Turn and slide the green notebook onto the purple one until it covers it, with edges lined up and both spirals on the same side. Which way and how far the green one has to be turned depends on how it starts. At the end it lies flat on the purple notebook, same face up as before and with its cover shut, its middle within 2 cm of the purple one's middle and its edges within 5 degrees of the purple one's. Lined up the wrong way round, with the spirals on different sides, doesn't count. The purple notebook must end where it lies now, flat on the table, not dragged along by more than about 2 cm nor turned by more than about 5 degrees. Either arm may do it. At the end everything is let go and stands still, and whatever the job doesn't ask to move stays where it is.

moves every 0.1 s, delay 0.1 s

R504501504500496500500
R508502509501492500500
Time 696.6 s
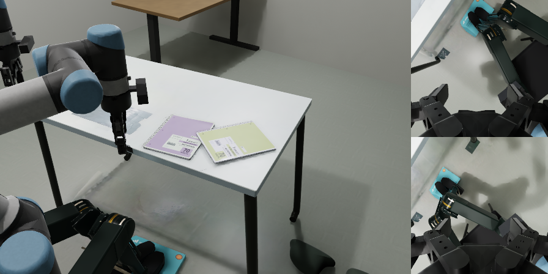C535 R444649449500600500519500402085 L345648524501600498519498402085

R519504520500482500500
R529506530500473501500
R544510545500459501500
R556514557500448501500
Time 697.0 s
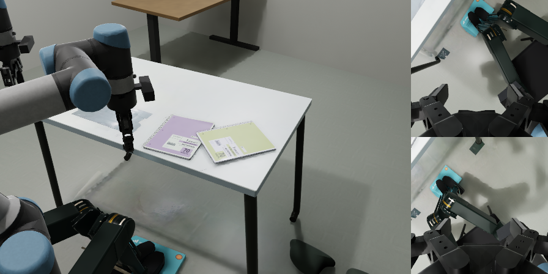C535 R447649452500600500528500404085 L345648524501600498519498402085

R567520569500437500500
R575524578500430500500
R580529583500426500500
R582532586500424500500
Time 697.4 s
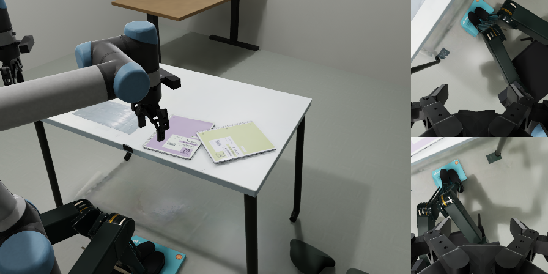C535 R461652465500600500566500425085 L345648524501600498519498402085

R583536587500424500500
R584538587500424500500
R583541587500424500500
R583543587500425501500
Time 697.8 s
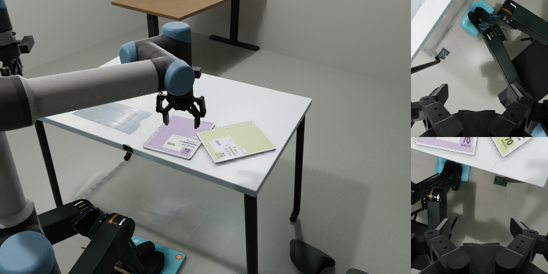C535 R481659486500600500598500479085 L345648524501600498519498402085

R582545586500426501500
R582547586500426501500
R581549585500428500500
R581551584500428500500
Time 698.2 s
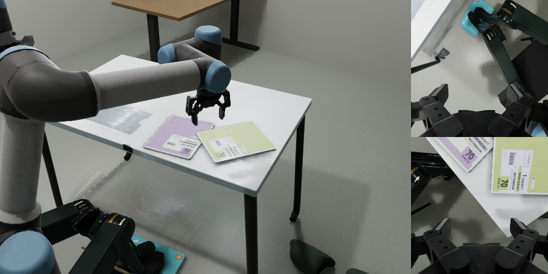C535 R504670509500600500588500547085 L345648524501600498519498402085

R580553584500430500500
R579555583499431500500
R577556581498433496500
R575557578496436491500
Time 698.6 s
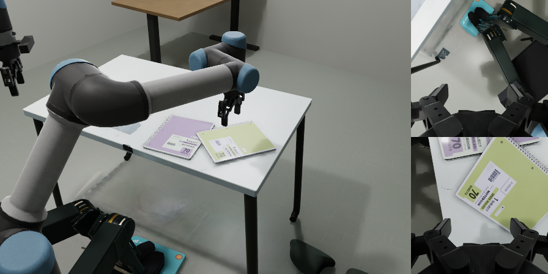C535 R524681529500600500548499588085 L345648524501600498519498402085

R569555572497442483500
R565553567498447477500
R557549558500455475500
R550544552501462475500
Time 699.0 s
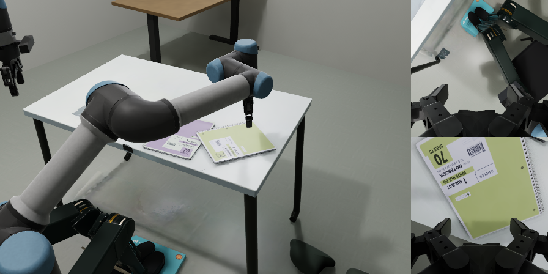C535 R542694547512599502500498600085 L345648524501600498519498402085

R541538543502470479500
R534534536503476482500
R525527527503482487500
R518522520502487490500
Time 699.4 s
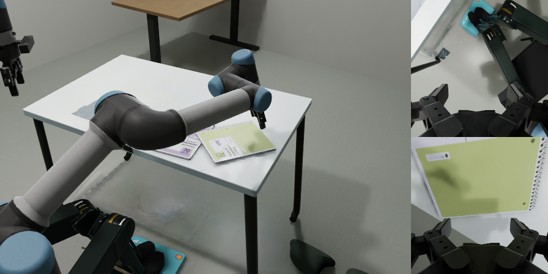C535 R553703558529595509472499596085 L345648524501600498519498402085

R511516513501492494500
R506511508500495496500
R503508504500497498500
R501506502
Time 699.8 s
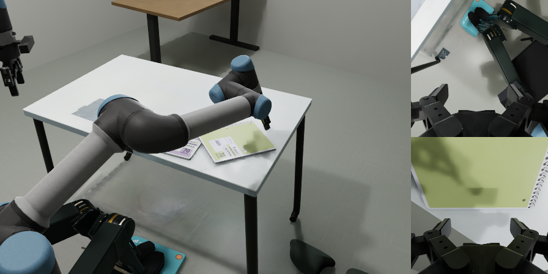C535 R556706562534593513464500593085 L345648524501600498519498402085

R500505501
R499505501
R499505500
R498504500
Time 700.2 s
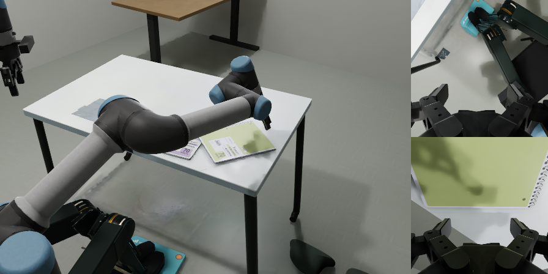C535 R557706562535593514463500593085 L345648524501600498519498402085

R499503500
R499502500
hold
hold
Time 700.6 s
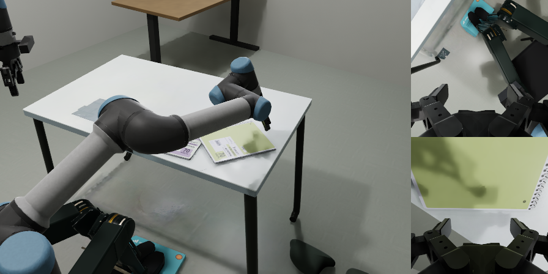C535 R557707562535593514463500593085 L345648524501600498519498402085

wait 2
R506500496
R512501493501501499500
R524506488501501497500
R535509484502501496500
R539519481501501496500
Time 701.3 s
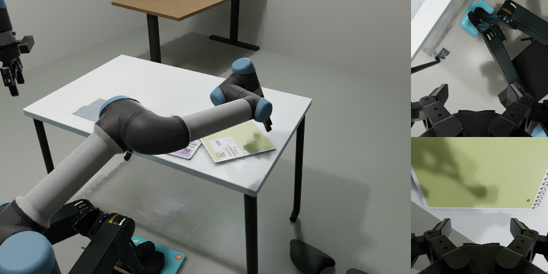C535 R559708561535592514463500593085 L345648524501600498519498402085

R540526480501500497500
R531530482500500499500
R523532485500500501500
R513527489
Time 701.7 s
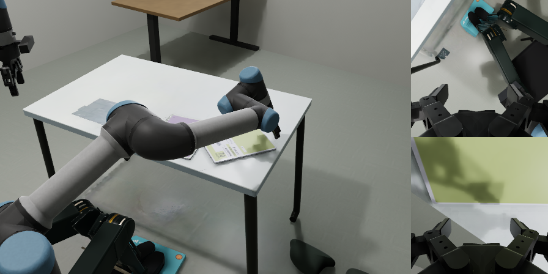C535 R567714557537592514464500593085 L345648524501600498519498402085

R506522493500500503500
R500514494499500503500
R496508495499500504500
R492504494498500504500
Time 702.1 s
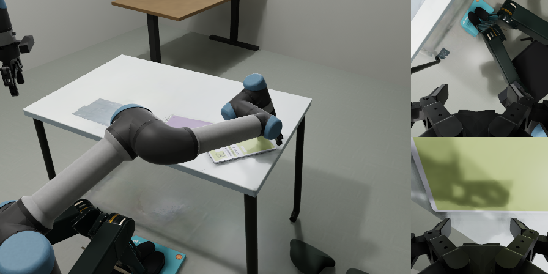C535 R569720555535592514464500593085 L345648524501600498519498402085

R490502494498500505500
R486499496498500505500
R483497498498499506500
R477497500497498507500
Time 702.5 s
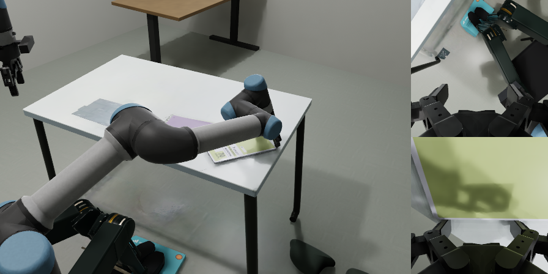C535 R566721553532594512463500593085 L345648524501600498519498402085

R471497502497496508500
R463497503496495510500
R457497504496494511500
R454497504495493512500
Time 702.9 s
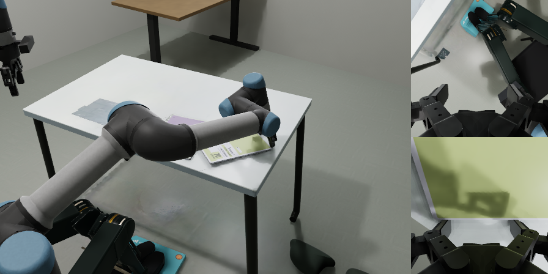C535 R560721553525596510461501592085 L345648524501600498519498402085

R453497504495493512500
R456497503495494511500
R458497503495494510500
R463497502496495509500
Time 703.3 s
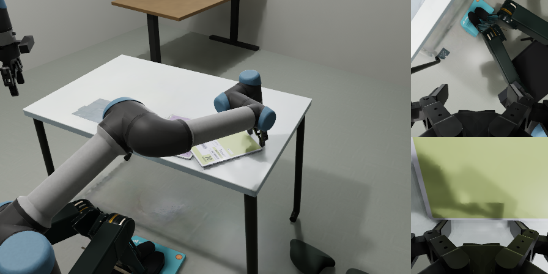C535 R549722554515599507456500590085 L345648524501600498519498402085

R467497502496495508500
R472497502497496507500
R477497501497496506500
R482496501498497504500
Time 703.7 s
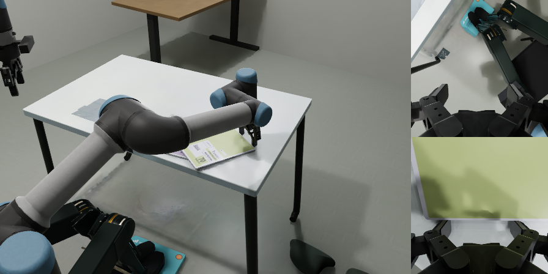C535 R542722554509600504453500588085 L345648524501600498519498402085

R486496501499498503500
R491496501
R494496501
R496496501
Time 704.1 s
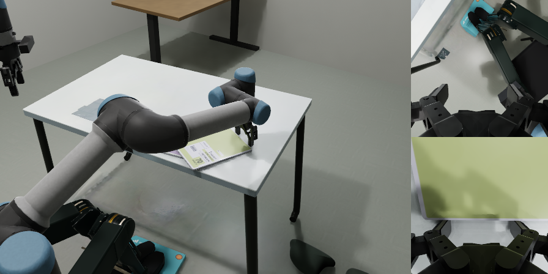C535 R538722554505600502452500587085 L345648524501600498519498402085

R498496501
R499496501
R499496501
R500496501
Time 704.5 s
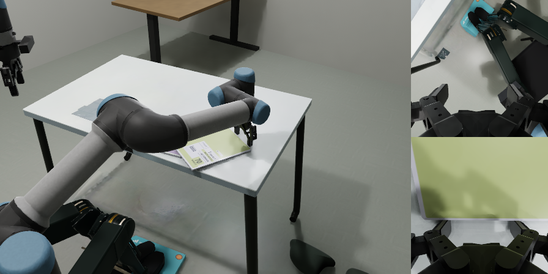C535 R537722554504600502451500587085 L345648524501600498519498402085

R500496501
R501497500
R501499500
hold
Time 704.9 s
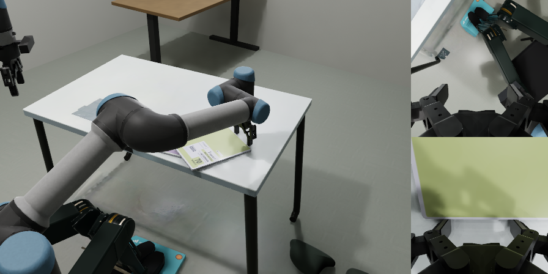C535 R537721555504600503451500587085 L345648524501600498519498402085

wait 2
R505500502501500498500
R509500505502500497500
R513489506503501495500
R515478506503502493500
R509468494501513497500
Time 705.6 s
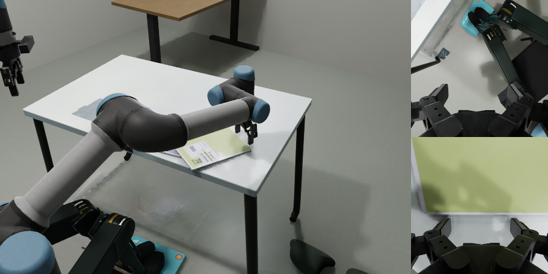C535 R538720556506600504451500587085 L345648524501600498519498402085

R502458483499523501500
R493460468497537507500
R486465456497547511500
R481474448498554510500
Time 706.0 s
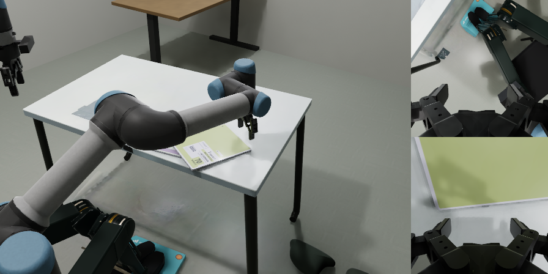C535 R539712553507600503466500594085 L345648524501600498519498402085

R478482443499558508500
R476489443499558505500
R476493443500557503500
R477497446500554501500
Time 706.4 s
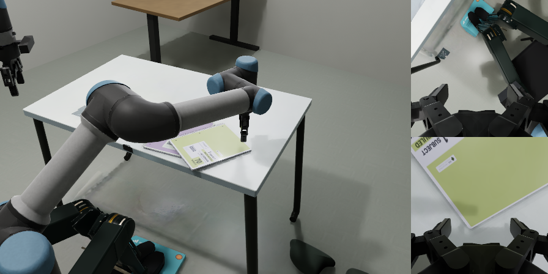C535 R534706540501600500511500599085 L345648524501600498519498402085

R478500449500551501500
R480502453500547500500
R482504456500544500500
R484505461500539500500
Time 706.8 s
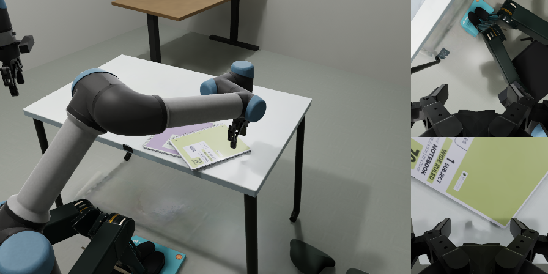C535 R529706528500600500552500586085 L345648524501600498519498402085

R485506464500536500500
R487507469500531500500
R489508472500528500500
R491509477500523500500
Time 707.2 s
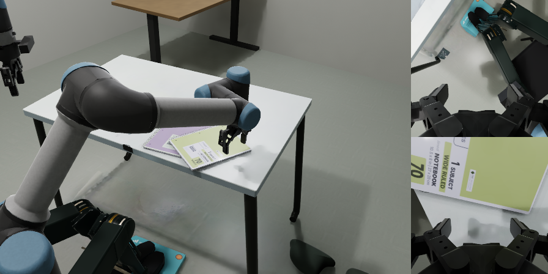C535 R525707520500600500575500566085 L345648524501600498519498402085

R492510480500520500500
R494510485500514500500
R496509489500510500500
R498507493500506500500
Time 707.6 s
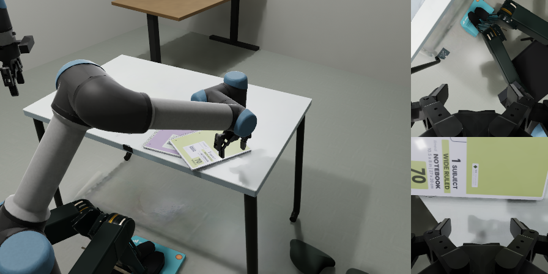C535 R523708515500600500584500554085 L345648524501600498519498402085

R499505495500504501500
R500503497
R500502498
R500502498
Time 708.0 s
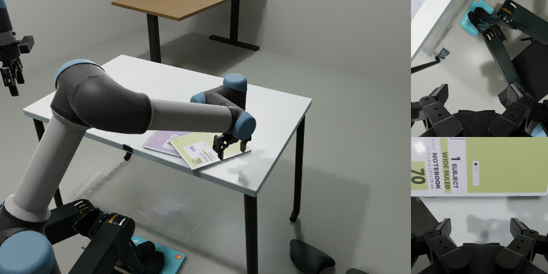C535 R523710514500600500587500550085 L345648524501600498519498402085

R500502499
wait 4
R500506500
R500511501
R499521503
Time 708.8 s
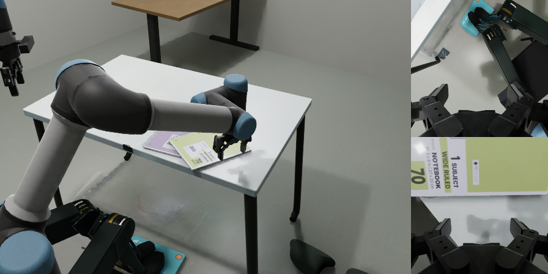C535 R523710514499600500587500549085 L345648524501600498519498402085

R499529506
R498532508
R496533510
R496527510
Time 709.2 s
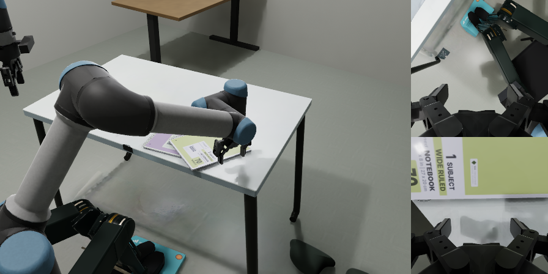C535 R523716514499600500587500548085 L345648524501600498519498402085

R495521509
R495514509
R494509510
R493505511
